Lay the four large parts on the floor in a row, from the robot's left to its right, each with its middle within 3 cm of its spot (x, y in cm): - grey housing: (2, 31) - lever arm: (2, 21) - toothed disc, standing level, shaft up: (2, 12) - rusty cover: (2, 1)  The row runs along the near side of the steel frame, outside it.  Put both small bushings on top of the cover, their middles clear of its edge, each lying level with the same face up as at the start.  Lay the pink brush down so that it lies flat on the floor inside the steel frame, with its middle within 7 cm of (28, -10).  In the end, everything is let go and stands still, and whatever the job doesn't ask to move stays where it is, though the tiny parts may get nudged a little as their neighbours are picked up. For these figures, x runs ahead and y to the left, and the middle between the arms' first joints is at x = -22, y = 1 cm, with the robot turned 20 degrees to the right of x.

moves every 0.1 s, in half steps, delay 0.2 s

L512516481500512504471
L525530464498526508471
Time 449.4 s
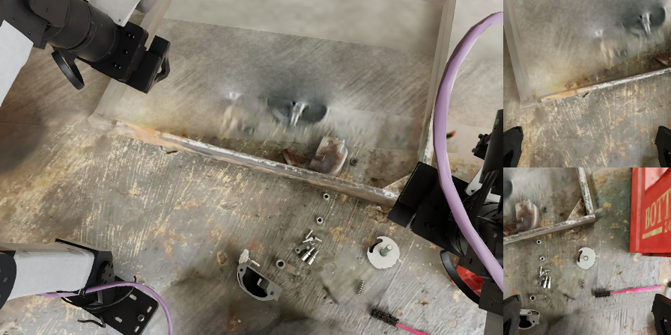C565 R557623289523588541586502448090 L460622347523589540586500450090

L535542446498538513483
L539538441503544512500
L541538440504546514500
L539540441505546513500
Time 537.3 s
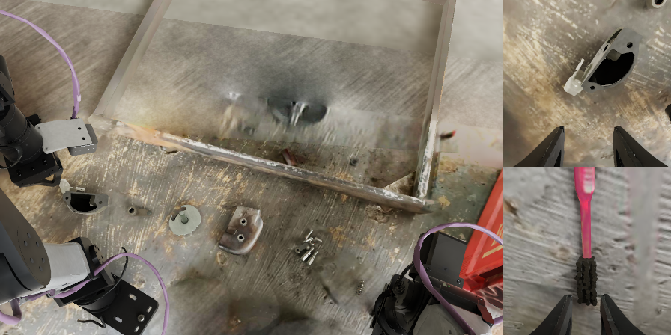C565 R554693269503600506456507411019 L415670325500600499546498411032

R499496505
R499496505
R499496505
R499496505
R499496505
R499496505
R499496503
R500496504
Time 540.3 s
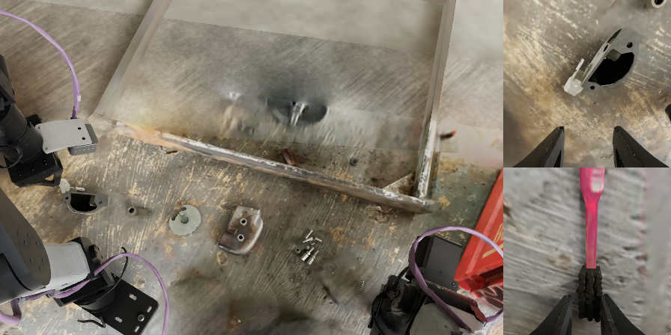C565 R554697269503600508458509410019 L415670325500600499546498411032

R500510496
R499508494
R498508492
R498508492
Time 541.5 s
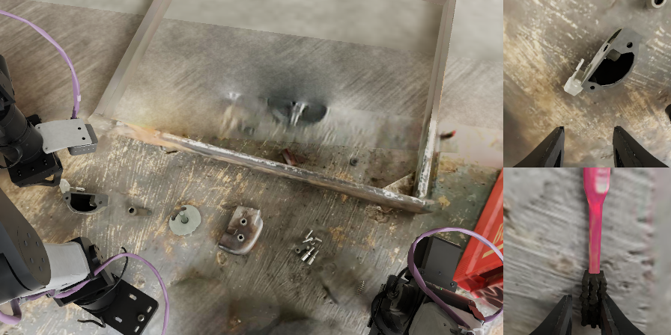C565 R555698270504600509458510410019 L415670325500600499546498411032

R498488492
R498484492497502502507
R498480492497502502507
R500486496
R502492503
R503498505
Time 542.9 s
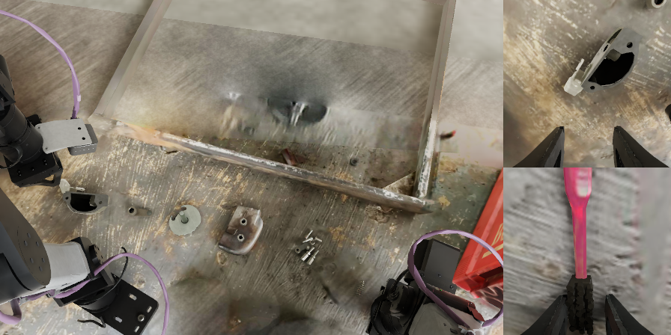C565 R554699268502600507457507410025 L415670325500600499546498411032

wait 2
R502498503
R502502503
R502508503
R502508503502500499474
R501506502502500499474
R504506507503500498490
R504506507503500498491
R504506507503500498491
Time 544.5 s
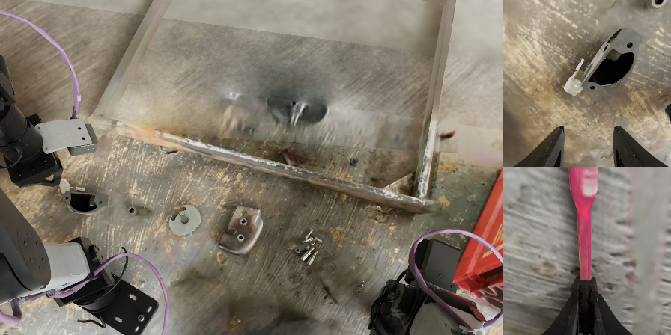C565 R554696269503600507458508410009 L415670325500600499546498411032

R467416531500486500491
R451436539498486501491
R448450550498490501491
R449466559500494500491
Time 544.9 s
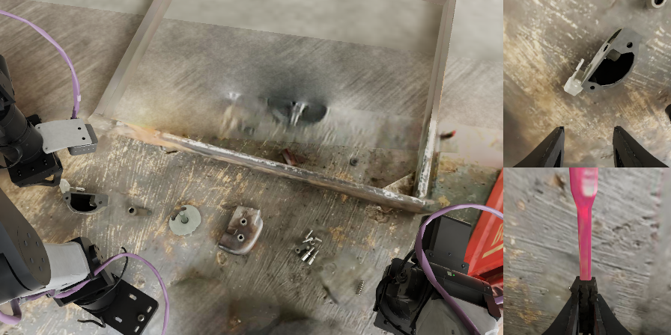C565 R551683276503599513466513407009 L415670325500600499546498411032

R451480567500496500491
R454486572502498499491
R456486578505498497491
R457486584507496496491
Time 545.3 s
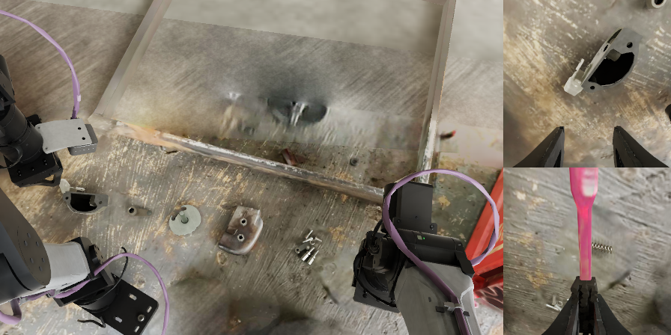C565 R543680286501599512473511404009 L415670325500600499546498411032

R458486589510496497491
R460486592510496497491
R461486591511496496491
R461486591511494496491
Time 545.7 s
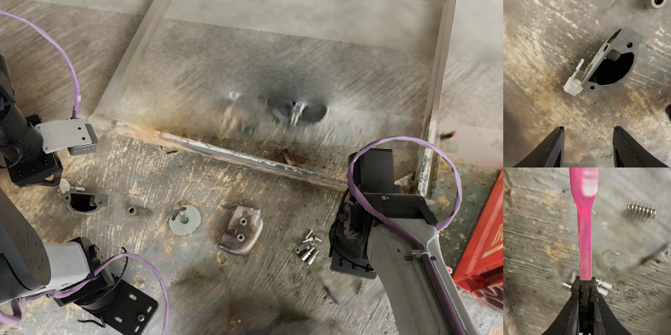C565 R535680298500599513478512403009 L415670325500600499546498411032

R461486591510494494491
R462486593509494495491
R462486593509492495491
R463486590507492496491
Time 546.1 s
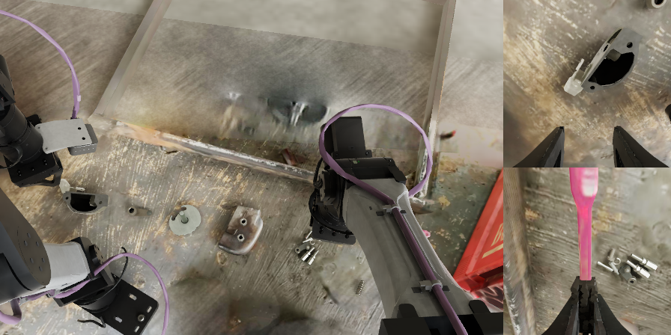C565 R528680312499599516483516403009 L415670325500600499546498411032

R464488584507492496491
R464490584504492495491
R465492582504490495491
R465492582504490495491
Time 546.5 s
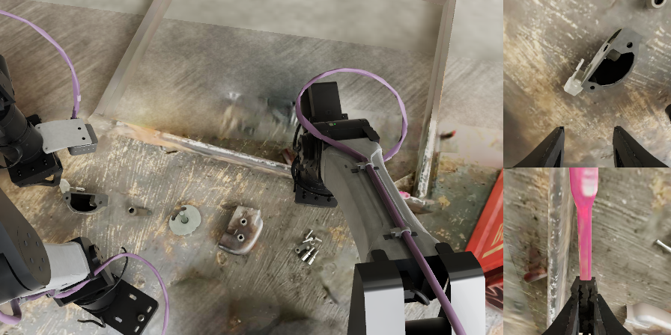C565 R523680326498598520488519403009 L415670325500600499546498411032

R466492579503488493491
R466492579503486493491
R468494580503486493491
R471502576501486495491
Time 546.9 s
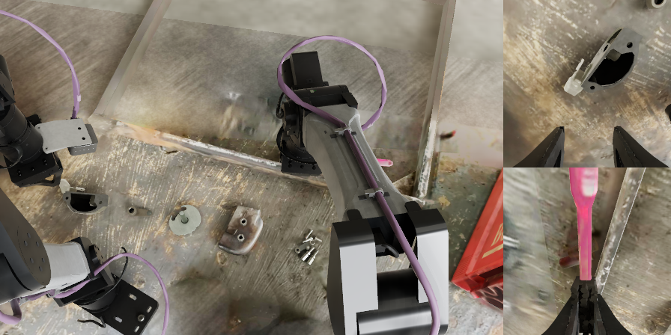C565 R518680339498597522492522403009 L415670325500600499546498411032

R472510573501486495491
R474530565500486493491
R475542555499484494491
R479534531499488494491
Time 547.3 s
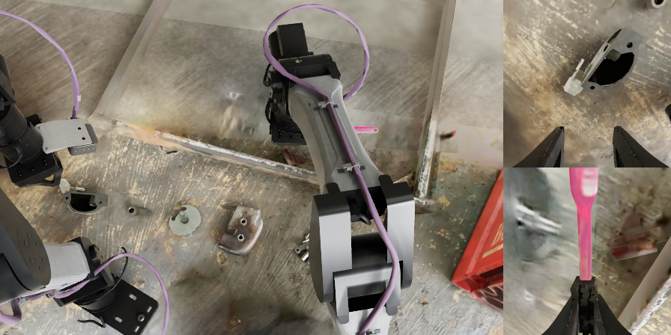C565 R514682355497597526498526403009 L415670325500600499546498411032

R487538517500490496491
R489534509502490496491
R488536512504490495491
R488540512502492496491
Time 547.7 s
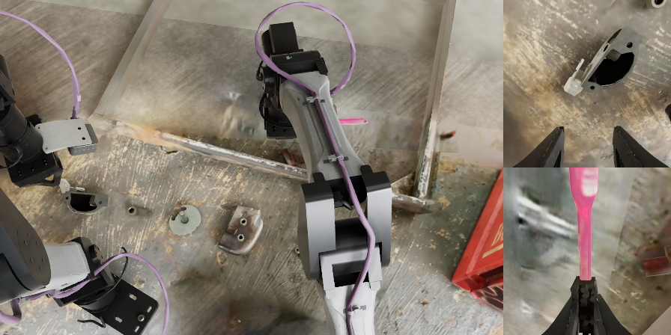C565 R512689359497597524503524403009 L415670325500600499546498411032

R493536511503494498491
R498532508503494498491
R500524507
R501518509
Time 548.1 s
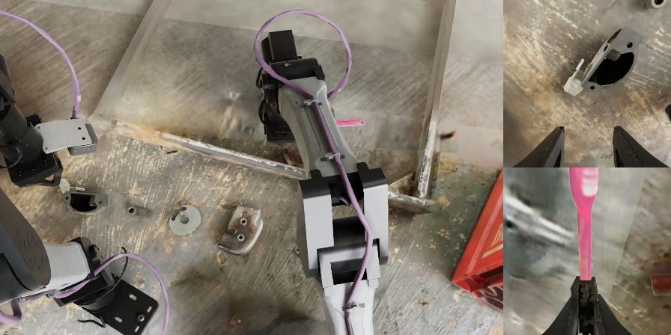C565 R512695359497597524506524403009 L415670325500600499546498411032

R499516510
R502520508
R504520507
R504516507
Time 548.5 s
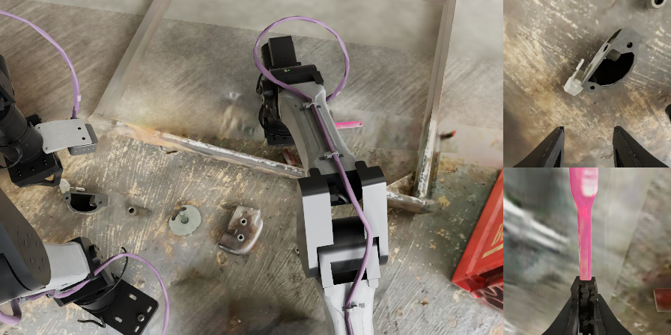C565 R512697360497597525507525403009 L415670325500600499546498411032

R503514505
R502512503
R499510503
R501510502
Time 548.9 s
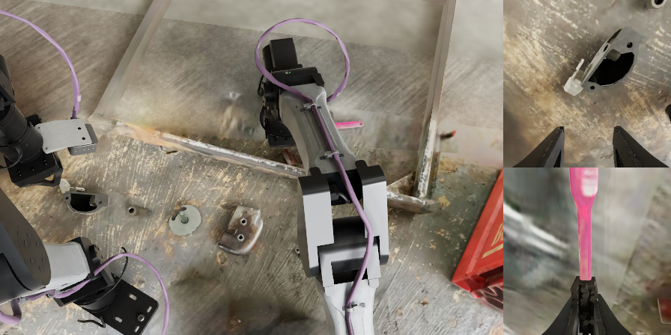C565 R513697360497597526508526404009 L415670325500600499546498411032

R501510502
R500510500
R501510502
R501510502
R499508503
R499508503
R499508503
R499508503
R499508503
R499506503
hold
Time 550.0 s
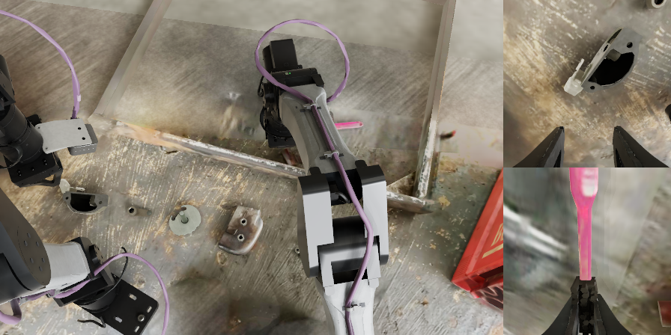C565 R513698360497597525508526404009 L415670325500600499546498411032

R500498504
R500498504
R500498504
R500498504
R500498504
R499498503
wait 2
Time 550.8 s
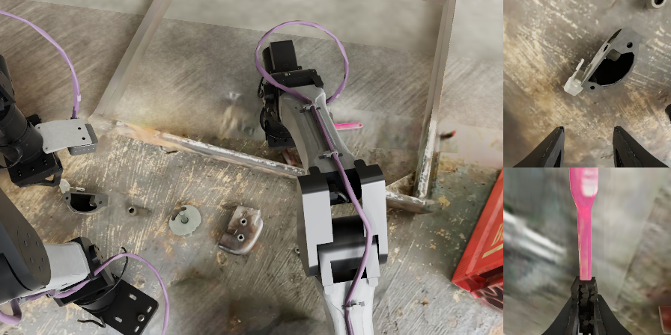C565 R513699360497597525508525404009 L415670325500600499546498411032

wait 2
R500498500500502500518
R500498500500502500518
R500498500500502500515
R502502492
R502502492
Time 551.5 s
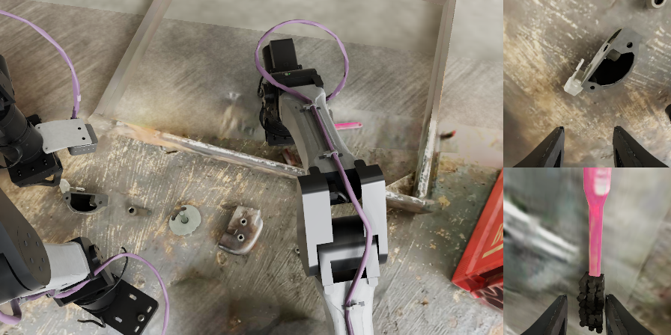C565 R512698362497596528508528404026 L415670325500600499546498411032

R502502492
R501482495
R501462497
R501438495
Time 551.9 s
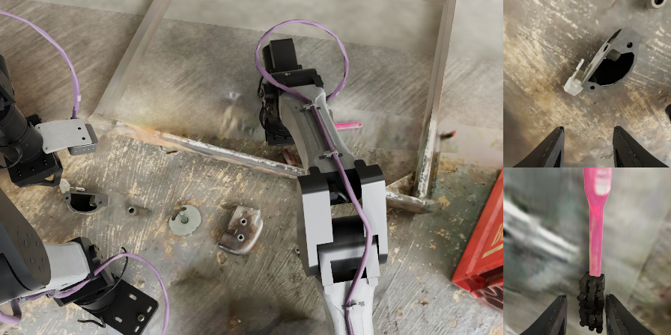C565 R512698362497596528508528404026 L415670325500600499546498411032

R503426489
R502424473495500499500
R502418464495500499500
R501410451
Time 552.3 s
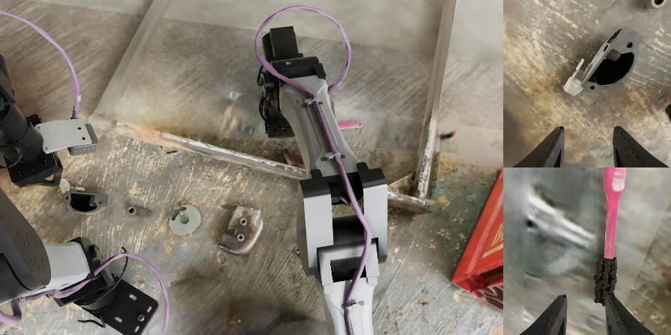C565 R512692362497596527508527404026 L415670325500600499546498411032

R497398444
R495404438
R493420446505502501500
R493440457
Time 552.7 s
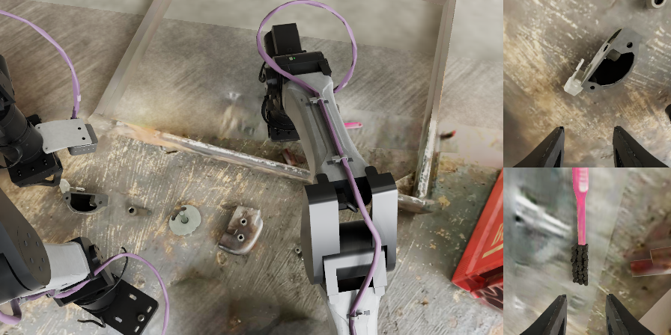C565 R514683354497597523508523403026 L415670325500600499546499411032

R491458470
R492474484
R498480492507502500500
R499482498507502500500
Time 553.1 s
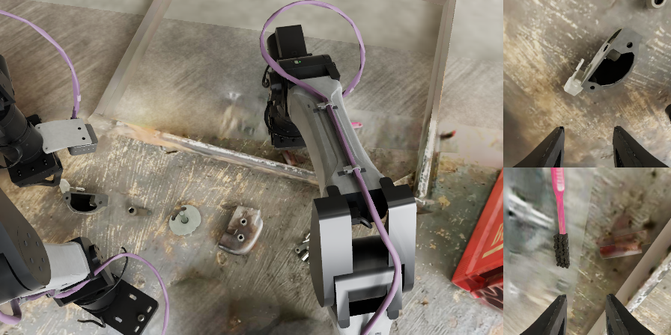C565 R514680348497598522508522403026 L415670325500600499546498411032

R502480499507502500500
R504478502508502502500
R504482500507502500500
R503484498507500500500
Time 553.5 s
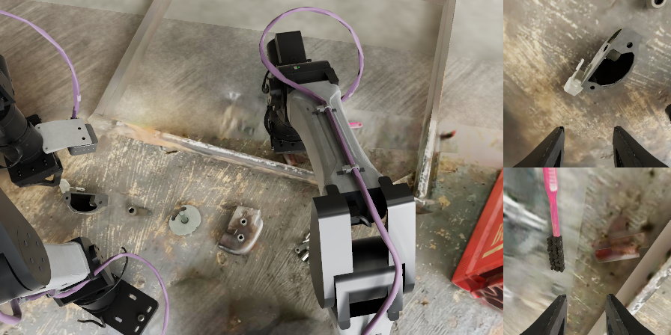C565 R514683348497597522508522403026 L415670325500600499546498411032

R503478498507500500500
R503472498507500500500
R503466501507502500500
R503464501507502500500
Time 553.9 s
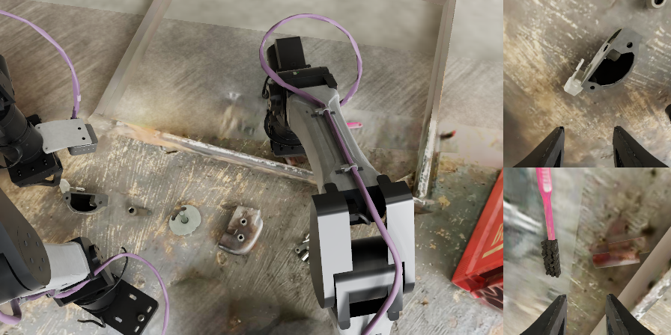C565 R514685348497597522508522403026 L415670325500600499546498411032

R502464499505502501500
R502464499505502501500
R502464499505502501500
R502464499507502500500
R503464501507502500500
R503466501505502501500
R503474498
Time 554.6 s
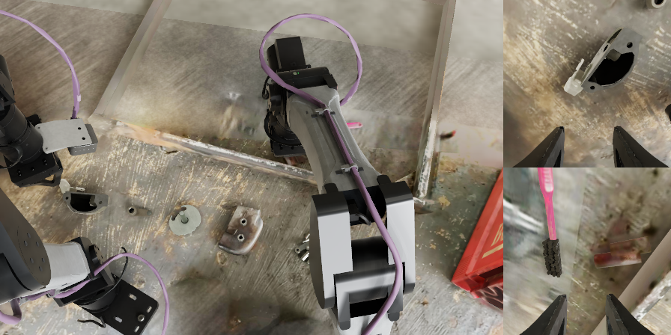C565 R514684349497597523508524403026 L415670325500600499546498411032

R502476496
R502476499
R501476497
R502476499
R502476499
R502476499
R502476499
R502476499
R501478497
R499482498
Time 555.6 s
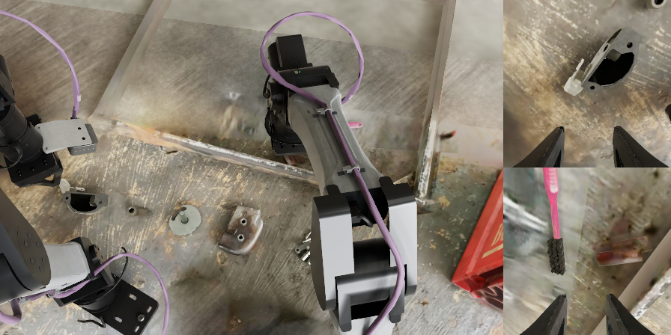C565 R514683349497597524508524403026 L415670325500600499546499411032

R501494497
R500504496
R500506496
R500506496
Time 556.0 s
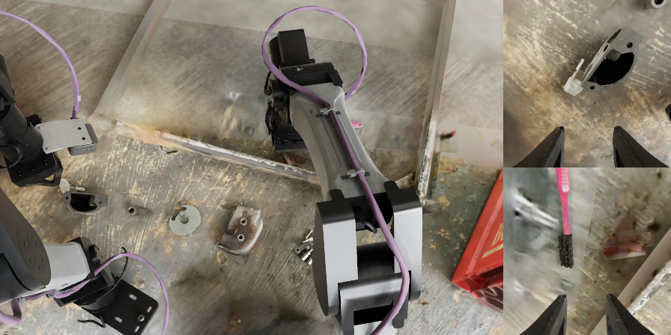C565 R514680349497596527508527404026 L415670325500600499546499411032

R500506496
R500506496
R500506496
R500506496
R500506496
R500506496
R500506496
R501506497
R501506497
R500506496
R501506497
R501506497
R501506497
R501506497
R501506497
R501506497
R500506496
R501506497
R499504498
hold
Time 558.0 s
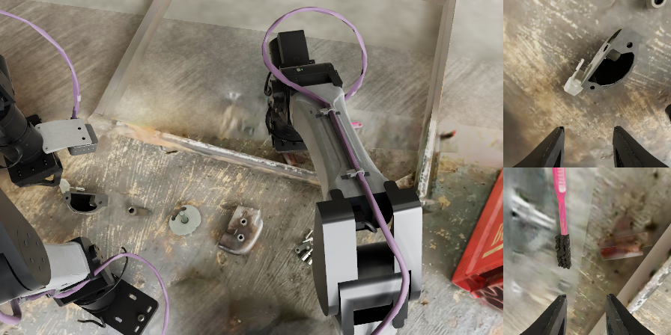C565 R514680349497597526508526404026 L415670325500600499546499411032

done
